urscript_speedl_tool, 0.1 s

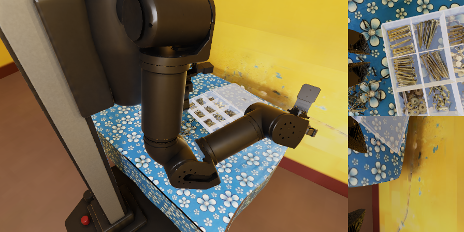R 450 577 561, 51 59 63, 79 -3 -62, 92. L 42 650 723, 6 100 0, 36 -2 -93, 12. Camera 697, 0 69 72, 100 0 0

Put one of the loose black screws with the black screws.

speedl(in_tool([0.000, 0.000, 0.000, 0.00, 0.00, 0.00]), a=5) # right
rq_move(0) # right
speedl(in_tool([-0.023, -0.017, 0.009, 0.03, -0.03, -0.02]), a=5) # left
rq_move(225) # left
